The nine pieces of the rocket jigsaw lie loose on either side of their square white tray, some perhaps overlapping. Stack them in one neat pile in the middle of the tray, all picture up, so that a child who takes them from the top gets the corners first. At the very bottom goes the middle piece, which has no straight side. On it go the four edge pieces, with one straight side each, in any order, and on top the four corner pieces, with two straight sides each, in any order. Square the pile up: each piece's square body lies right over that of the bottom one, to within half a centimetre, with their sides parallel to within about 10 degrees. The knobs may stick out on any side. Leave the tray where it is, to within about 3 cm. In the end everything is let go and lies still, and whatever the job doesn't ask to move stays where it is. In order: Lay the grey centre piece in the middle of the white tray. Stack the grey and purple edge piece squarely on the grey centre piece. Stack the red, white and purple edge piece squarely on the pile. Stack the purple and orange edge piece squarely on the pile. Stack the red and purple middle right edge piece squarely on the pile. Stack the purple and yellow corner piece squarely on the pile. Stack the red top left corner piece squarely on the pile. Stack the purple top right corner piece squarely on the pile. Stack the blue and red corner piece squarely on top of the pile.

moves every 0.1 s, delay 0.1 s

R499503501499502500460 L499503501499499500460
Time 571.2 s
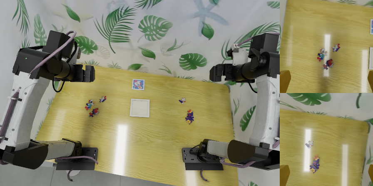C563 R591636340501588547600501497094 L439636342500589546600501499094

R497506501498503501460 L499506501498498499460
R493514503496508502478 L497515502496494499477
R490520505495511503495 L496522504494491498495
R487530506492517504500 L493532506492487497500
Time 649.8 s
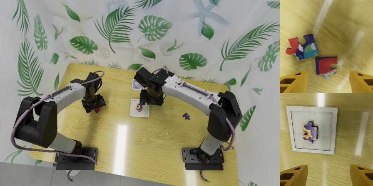C563 R518685331493599508600507501049 L443706333501600503591498541049

R581508482498465492500 L500515491495501502500
R579517481497464492500 L500513491496501501500
R576524481496464492500 L500512491496501501500
R569533481495465493500 L500511491496501501500
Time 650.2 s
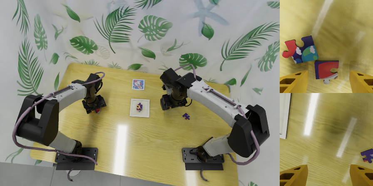C563 R544686326498600506596501527049 L443708333501600503591498541049

R561536484495467495500 L500510492496501501500
R549536486495471496500 L500509491496501501500
R539535487495474497500 L500509491496501501500
R525528490496481498500 L500509491496501501500
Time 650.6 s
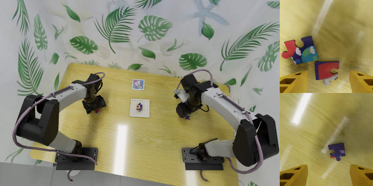C563 R563696323501600503586498550049 L443709333501600502591498541049

R516522491496486498500 L501507493497501501500
R508514493497491498500 L501504496
R506510494497495499500 L501502499
R506508494497497499500 L501502499
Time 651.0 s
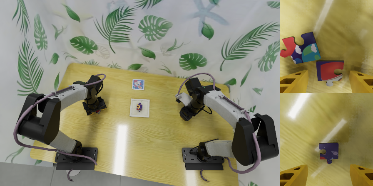C563 R567701322501600502579498561049 L443710331500600500592500540049

R505508495497499499500 L501502499
R505508494497499499500 L501501499
R505507495497500499500
R504506495497500499500
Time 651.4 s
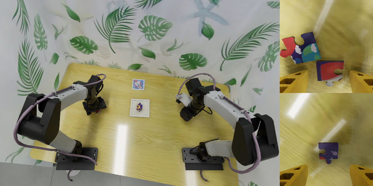C563 R567702321501600502578498562049 L443711331499600500592500540049

R502504497
R501504498
R501503499
R501502499
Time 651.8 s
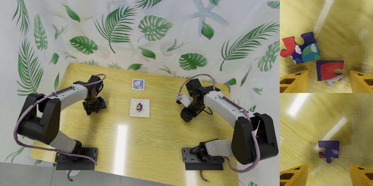C563 R568703320501600500578499562049 L443711331499600500592500540049

hold
hold
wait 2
L500501499499500500474
L500501499499500500474
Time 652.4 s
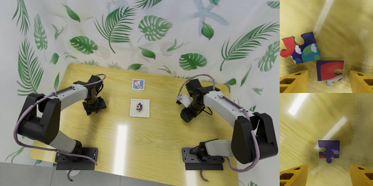C563 R568703320501600500578499562049 L443711331499600500592500540043

L499501499499500500487
L499499498499500500495
L499499498499500500495
L499499499499500500495
L500494501502500499505
L501488504505500498500
L503474507509500497500
L506460510512501496500
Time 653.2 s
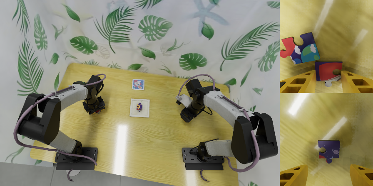C563 R568703320501600500578499562049 L443710331500600501592500540029

L517449509511503496500
L527445508508505496500
L544450511507508496500
L555457512506510496500
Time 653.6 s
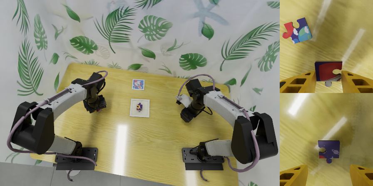C563 R568703320501600500578499562049 L449699330501600504594497534029

L565468510503512497500
L570479507500513499500
L572485505499514500500
L573487506499514501500
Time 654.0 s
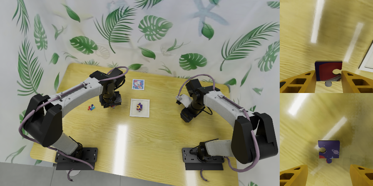C563 R568703320501600500578499562049 L471693332502600504599497516029

L569491507500513501500
L565495507500512500500
L551500506500510500500
L542503506500508499500
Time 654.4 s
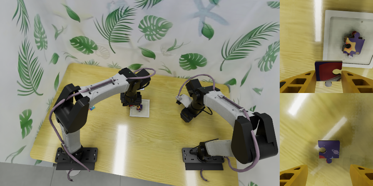C563 R568703320501600500578499562049 L496695332499600499600501498029

L525502506501505499500
L515500506501503498500
L508499506502502497500
L507501507502501497500
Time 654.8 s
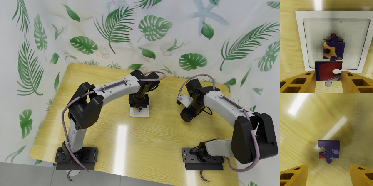C563 R568703320501600500578499562049 L500699332497600498600503495029

L505503505502501498500
L501507503
L499508501
L499508501
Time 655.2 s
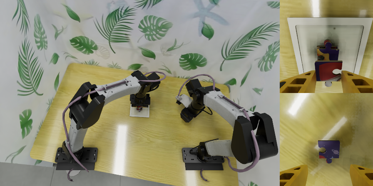C563 R568703320501600500578499562049 L502701333499600500600501494029

L499505501
L499504501
L499502501
L499501501
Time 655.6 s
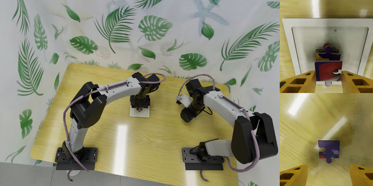C563 R568703320501600500578499562049 L502704333499600499600501494029

hold
L499498502
L499498502
L499498502
L499498502
L499498502
L499498502
L499498502
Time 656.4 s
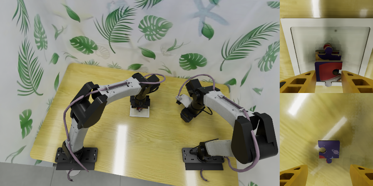C563 R568703320501600500578499562049 L502705333499600499600501494029

L500498501
L500498501
L500498501
L500498501
L500498501
L500498501
L501498501500500499516
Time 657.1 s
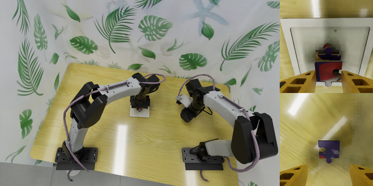C563 R568703320501600500578499562049 L502705333499600499600501493029

L501498501500500499516
L501498500500500499509
hold
hold
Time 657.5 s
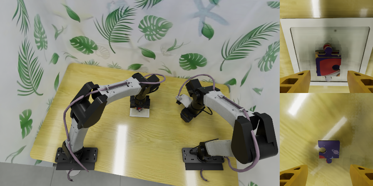C563 R568703320501600500578499562049 L502705333499600499600501493044

hold
R500503500 L501494501501500499506
R500506500 L502489501502500497506
R501511499 L503477503504501495500
R501513498 L503464504506501492500
R501514497 L493454505507505491500
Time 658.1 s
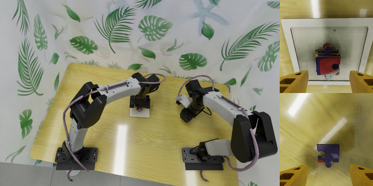C563 R568705321501600500578499562049 L502703333500600500600500493049

R501513498 L482450506508508492500
R501510498 L461462505505513496500
R500508498 L447475503503518501500
R500505499 L433489502502524504500
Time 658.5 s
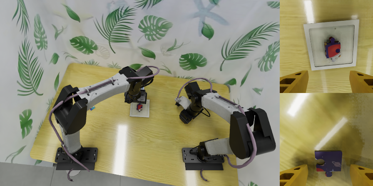C563 R568710320501600500579499562049 L493688335508599507598494483049

R500504499 L428495502501528505500
R500503499 L422500502501532505500
R500503499 L420503501500535506500
R500503499 L421511500499537505500
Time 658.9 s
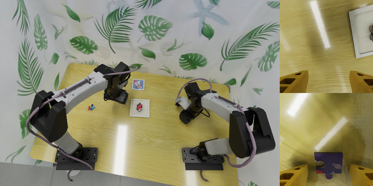C563 R568710320501600500579499562049 L470687336504600506593498464049

R500503499 L424517500498538505500
R500503499 L432525500498536504500
R500503499 L439528500498534502500
R500503498 L452528498498530502500
